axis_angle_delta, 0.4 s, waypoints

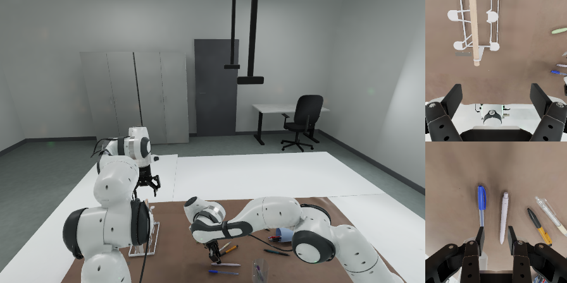R 384 91 57, -9 -36 -93, 99 -10 -5, 38. L 513 436 337, -15 -3 -99, 5 -100 3, 88. Camera -411 180 976, 93 -7 -36, -7 -100 0

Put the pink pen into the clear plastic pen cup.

right position: 1.2 0.2 -3.3; rotation: -0.82 -0.54 -0.17 4.3; gripper: 3.8
left gripper: 8.8
